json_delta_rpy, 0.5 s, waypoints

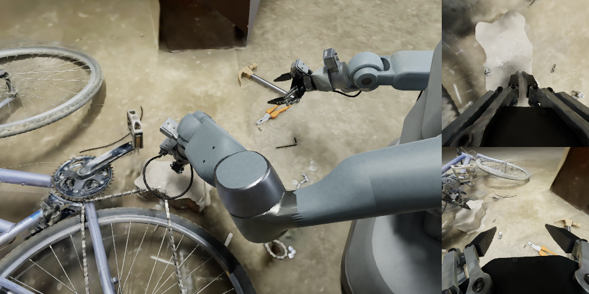R 429 -208 247, 83 12 -55, 14 -99 0, 101. L 608 123 114, 31 -4 -95, -10 -100 1, 10. Camera 247 559 1052, 24 -51 -83, -90 -43 0

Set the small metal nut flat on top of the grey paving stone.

{"left": {"position": {"x": 10.2, "y": 18.8, "z": -9.1}, "rotation": {"roll": 0.3, "pitch": -0.4, "yaw": 0.5}, "grip": 0.03}}
